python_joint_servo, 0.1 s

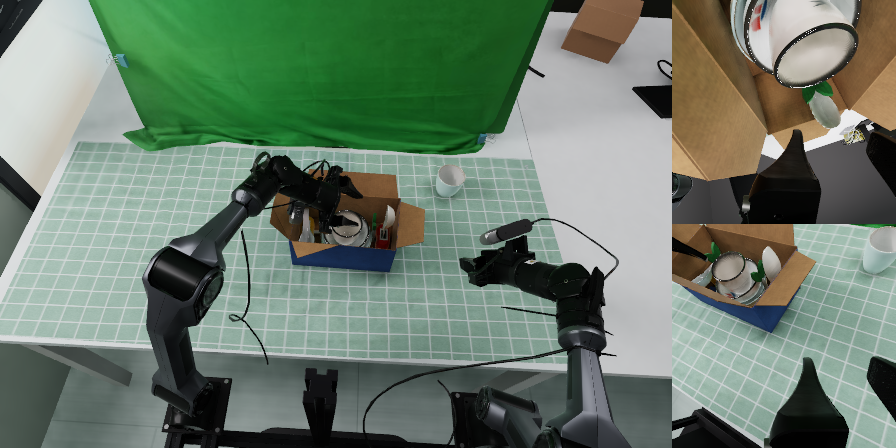R joints -16 61 -44 39 55 -56, 266 -251 199, 54 39 -74, 45 -88 -13, 47. L joints -22 108 -90 -45 55 -79, 382 -1 178, 15 -71 -68, 94 -11 32, 57. Camera -121 29 938, 52 1 -85, 6 -100 3
right.servo_j([-0.271, 1.064, -0.775, 0.679, 0.966, -0.984])
right.gripper.move(0.047)
left.servo_j([-0.389, 1.880, -1.568, -0.791, 0.966, -1.382])
left.gripper.move(0.057)

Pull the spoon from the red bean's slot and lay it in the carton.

right.servo_j([-0.500, 0.953, -0.690, 0.709, 0.942, -1.150])
left.servo_j([-0.453, 2.029, -1.731, -0.810, 0.945, -1.774])
